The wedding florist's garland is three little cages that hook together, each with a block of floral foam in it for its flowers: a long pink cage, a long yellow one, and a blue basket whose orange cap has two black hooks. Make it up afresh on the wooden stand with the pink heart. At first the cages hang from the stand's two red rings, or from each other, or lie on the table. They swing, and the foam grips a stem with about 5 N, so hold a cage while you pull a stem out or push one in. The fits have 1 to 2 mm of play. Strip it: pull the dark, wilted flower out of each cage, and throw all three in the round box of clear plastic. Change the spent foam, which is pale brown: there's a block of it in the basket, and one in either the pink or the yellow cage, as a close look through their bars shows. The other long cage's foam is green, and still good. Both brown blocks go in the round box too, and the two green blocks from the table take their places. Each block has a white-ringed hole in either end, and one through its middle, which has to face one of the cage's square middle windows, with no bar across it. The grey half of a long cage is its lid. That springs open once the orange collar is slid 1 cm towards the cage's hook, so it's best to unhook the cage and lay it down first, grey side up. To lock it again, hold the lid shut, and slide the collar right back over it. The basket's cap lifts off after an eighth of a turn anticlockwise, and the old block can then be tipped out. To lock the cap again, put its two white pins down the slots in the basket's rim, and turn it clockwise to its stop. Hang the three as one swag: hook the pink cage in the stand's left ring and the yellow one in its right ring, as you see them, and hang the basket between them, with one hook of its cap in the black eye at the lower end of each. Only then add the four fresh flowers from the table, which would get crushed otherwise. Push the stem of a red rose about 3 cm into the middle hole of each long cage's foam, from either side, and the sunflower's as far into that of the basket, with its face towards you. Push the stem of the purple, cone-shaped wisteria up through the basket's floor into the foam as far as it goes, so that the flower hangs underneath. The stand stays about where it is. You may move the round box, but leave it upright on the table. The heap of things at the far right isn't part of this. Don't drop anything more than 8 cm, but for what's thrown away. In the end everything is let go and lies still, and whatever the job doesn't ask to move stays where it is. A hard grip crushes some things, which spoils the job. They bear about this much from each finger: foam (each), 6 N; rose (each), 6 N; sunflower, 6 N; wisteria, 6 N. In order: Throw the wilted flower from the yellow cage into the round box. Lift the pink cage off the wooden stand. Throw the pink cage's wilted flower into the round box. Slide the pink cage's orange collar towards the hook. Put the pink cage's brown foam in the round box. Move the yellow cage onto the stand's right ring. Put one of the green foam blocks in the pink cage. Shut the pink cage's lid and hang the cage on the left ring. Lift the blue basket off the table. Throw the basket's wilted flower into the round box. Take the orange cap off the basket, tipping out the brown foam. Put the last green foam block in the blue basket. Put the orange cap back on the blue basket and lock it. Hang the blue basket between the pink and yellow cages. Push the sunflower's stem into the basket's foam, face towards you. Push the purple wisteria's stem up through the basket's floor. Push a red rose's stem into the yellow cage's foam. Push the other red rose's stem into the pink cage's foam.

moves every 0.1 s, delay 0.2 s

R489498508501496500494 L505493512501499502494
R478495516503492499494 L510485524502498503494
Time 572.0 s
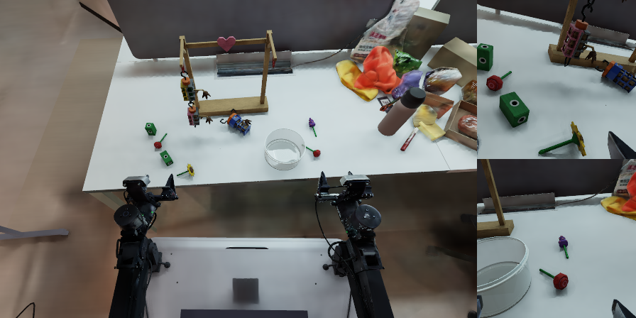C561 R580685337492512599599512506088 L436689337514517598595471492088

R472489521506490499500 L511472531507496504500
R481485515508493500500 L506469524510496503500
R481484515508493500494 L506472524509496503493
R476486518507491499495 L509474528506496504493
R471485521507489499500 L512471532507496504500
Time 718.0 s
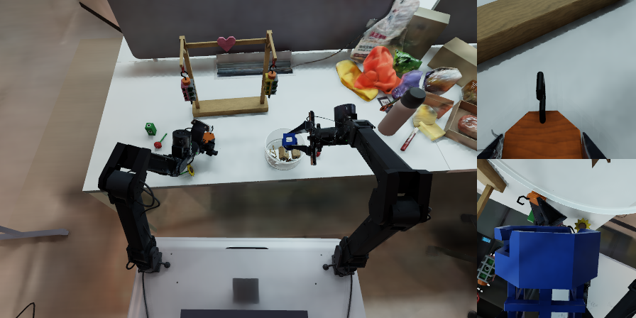C561 R542680364411543519499539408038 L471713392540550577589501454052

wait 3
R500500500507497499490 L499501499499500500520
R500500500514494497490 L499501499499500500520
R500500500519491496490 L500501499499500500516
R500501499520490495490 L503494503
R500500499520490495490 L499483498503500499500
R500500499520490495490 L496474492
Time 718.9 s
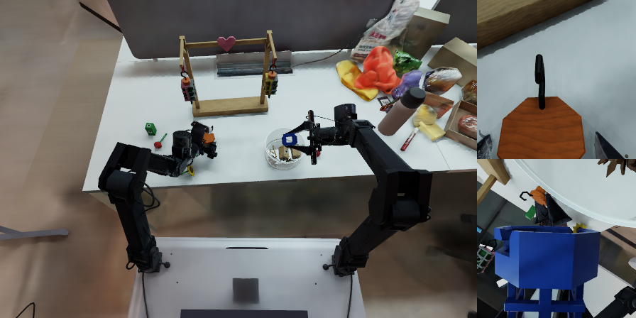C561 R542680365411542519508554416038 L470716391538553576589500455070

R500500499520490495490 L493469487
R500501498520490495490 L492472485
R500500498517492496490 L481480492497499500500
R500500499514493497490 L471486499495497501500
R499500499513494497490 L464488503495495502500
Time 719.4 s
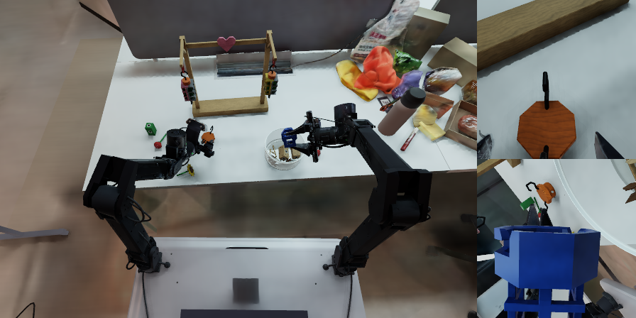C561 R542679365411542519522575437038 L468706387538551577590501455070

R499500499509495498490 L477491501497498501500
R500500499510495498490 L478492502497498500493
R500500498511495498490 L473492503496497501493
R499500498512494497490 L465489506495495501495
R499500498509495498490 L477491504497497501500
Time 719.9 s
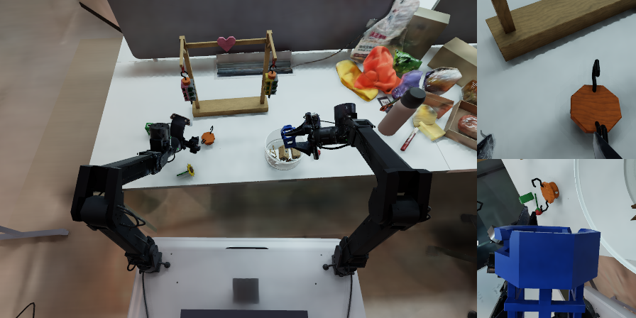C561 R542679365411542519530584454038 L454702387532557576592499462067

R500499499509495498490 L478495503496497501494
R500499499511495498490 L472497504495495501494
R500499498512494497490 L463496507494493501500
R499500498509495498490 L475499504495495501500
R499500498509495498490 L477502504495495501493
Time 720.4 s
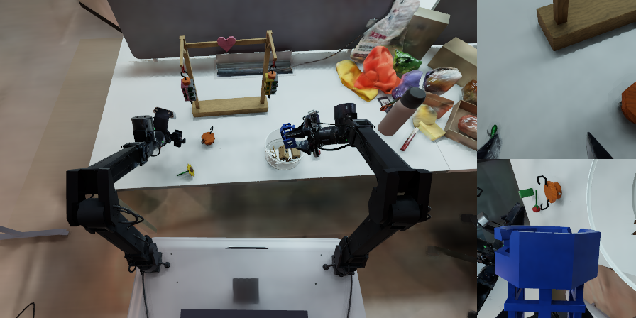C561 R542679365411542519536589473038 L437698390522563574596499473058

R500499498511495498490 L471503506494494502493
R500499499512494497490 L462502507493492502500
R499499499509496498490 L473501504495494502500
R499499498509496498490 L475501504494495502500
R500499498511495498490 L470500506494494502500
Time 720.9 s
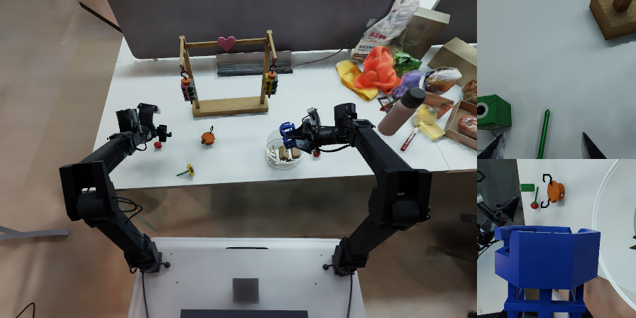C561 R542680365411542519541591490038 L422699393512570570599499484051

R500499498513494497490 L463499506493492502500
R500499498510495498490 L474500503495494502500
R499499498512494497490 L490500500497498501500
R499499498516492497490
R500499498520490496490 L501498501
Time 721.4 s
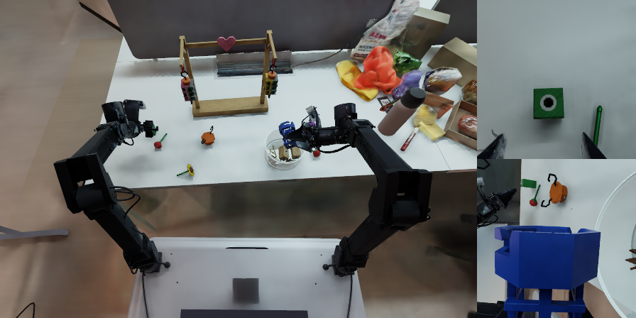C561 R542680365411542519544590507038 L409700394503577564600500495051

R499499498521490496490 L501498501
R499499497520490496490 L501498501
R499498497520490496490
R499498497521490495490
R499498497521490495490
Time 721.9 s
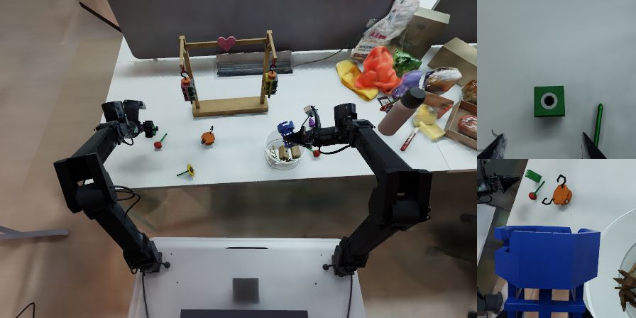C561 R542680365411542519546580538038 L409700394503577564600501495051

R499499497521490495490
R499500498520490496490
R499500498520490496490
R499499498521489496490
R499499497521489496490
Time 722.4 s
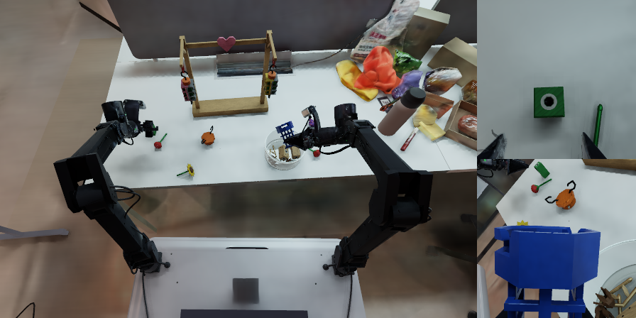C561 R542679365411542519543560568038 L409699395503577564600501494051

R499499497520490496490
R499499497519490496490
R499499497520490496490
R485502499515493498490
R470505502509495500490
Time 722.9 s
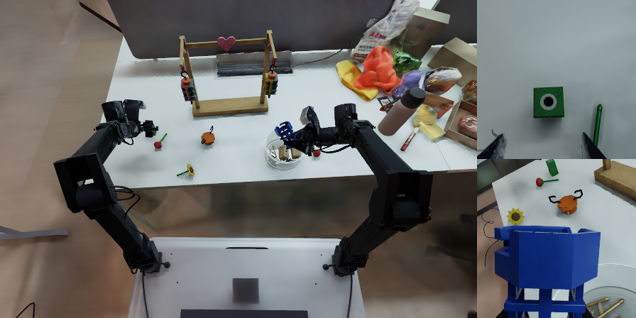C561 R542679365411542519534532589038 L409699395503577564600501494051

R464505505505497501490
R465505508504499501490
R465507508503500501490
R466507508503500501490
R466506508503500501490
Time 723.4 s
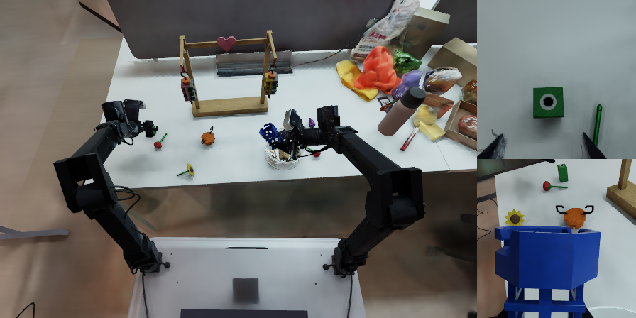C561 R530682366410540517527519595038 L409699395503577564600500494051

R465507508503500501490
R465507507503500501490
R465505508504500502490
R465503509505500502490
R466503509504500502490
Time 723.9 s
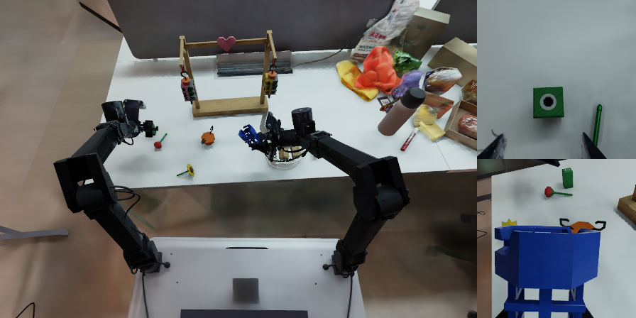C561 R511687369410539517524514596038 L409699395503577564600500494051

R465503509504500501490
R464504509504500501490
R465503508504500501490
R465503508504500502490
R466503509505500502490
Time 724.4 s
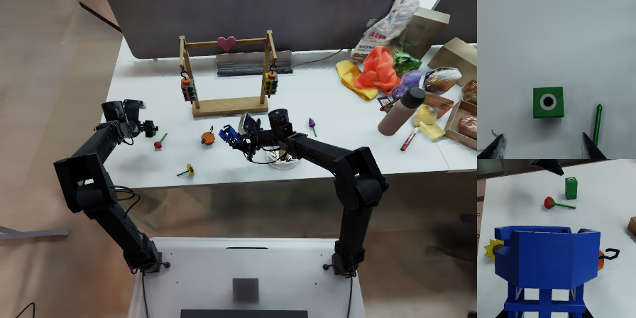C561 R496690372409537518522509597038 L409699395503577564600500494051

R468503508505500501490
R479500505503500501490
R483499505
R484499505502500502490
R484500504
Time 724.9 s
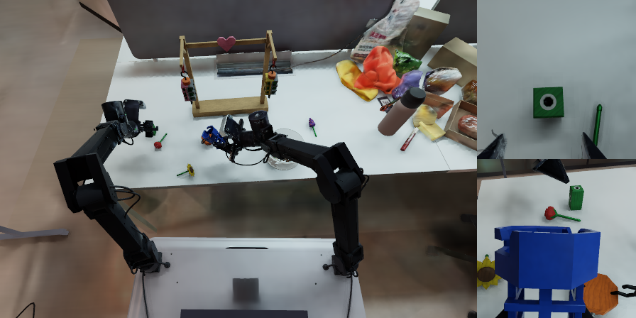C561 R480693374408536518520503598038 L409699395503577564600500494051

R485499503502500501490
R488497503
R491498503
R492499503502501501490
R492499503
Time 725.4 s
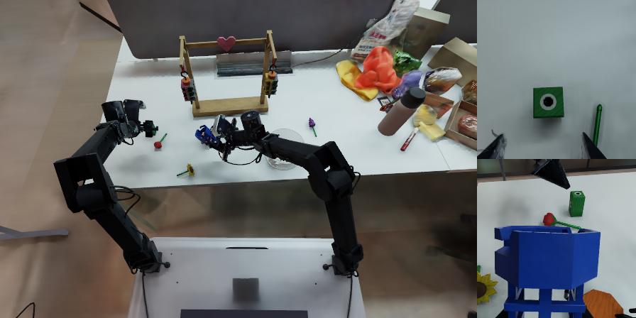C561 R474694375408535518519501598038 L409699395503577564600500494051

R491498502
R492497502
R495496502
R498496502
R499497501
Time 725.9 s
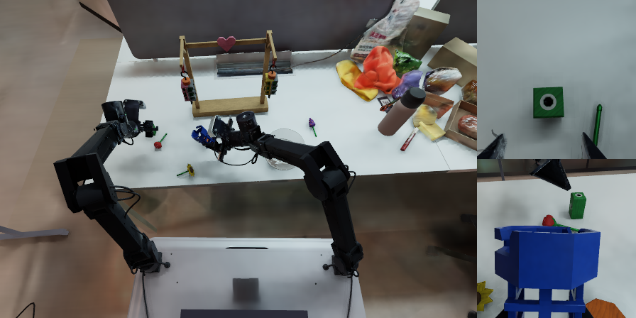C561 R471695376408535518520500598038 L409699395503577564600500494051

R499497501
R499497501
R499498501
R499498500
hold
hold
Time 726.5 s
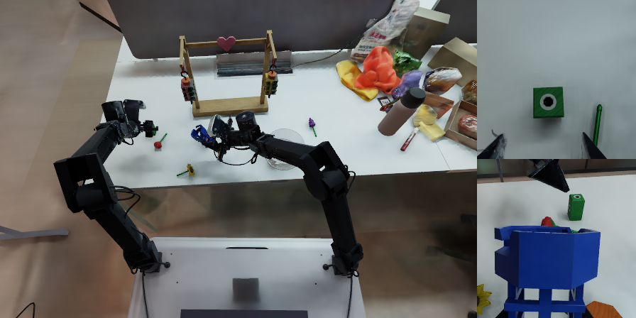C561 R470695376408534519520500598038 L409699395503577564600500494051

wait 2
L501511509501500499495
L503523519501500499495
L503520517501500499495
L502515514501499500495
L500511516502499500495
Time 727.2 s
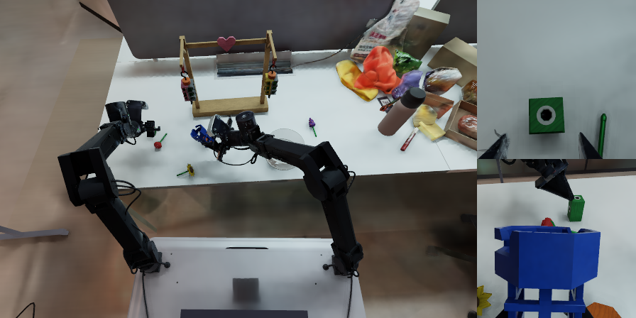C561 R470695376408534519520500598038 L410705398504577563600500493047

L499509511501499500495
L498505504500499500495
L498499502500499501495
L498500501500499501495
L498502500500499500495
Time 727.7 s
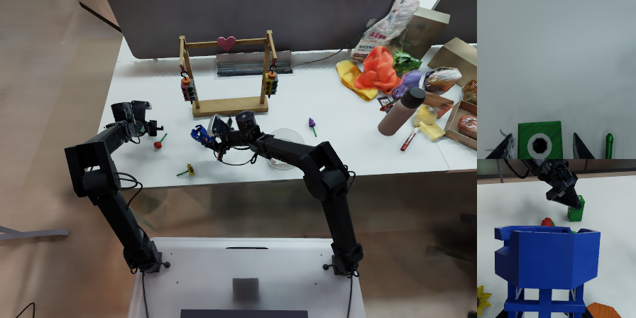C561 R470695376408534519520500598038 L410709402505576564600500493039

L498502499499499500495
L499502499499499500495
L499502499500499500495
L499501500500499500495
hold
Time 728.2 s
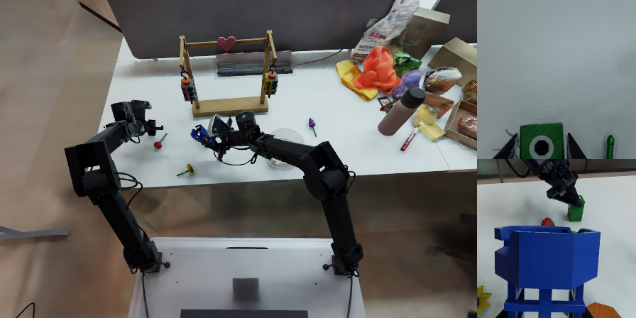C561 R470695376408534519520500598038 L410709403505576564600500493031

hold
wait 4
L500488500
L500477500
L501469499
L501465499
